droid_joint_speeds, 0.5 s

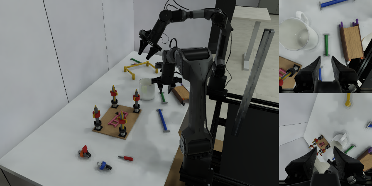R joints 17 94 -81 32 57 44, 365 -109 208, 29 55 -78, -56 -56 -61, 49. L joints -57 102 -71 1 48 5, 215 -23 77, 13 -24 -96, -88 -47 -1, 33. Camera -31 842 643, 34 -77 -55, -91 -41 0

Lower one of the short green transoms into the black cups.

[0.00, 0.00, 0.00, 0.00, 0.00, 0.00, 0.50, -0.02, 0.13, 0.04, 0.01, -0.17, -0.03, 0.68]
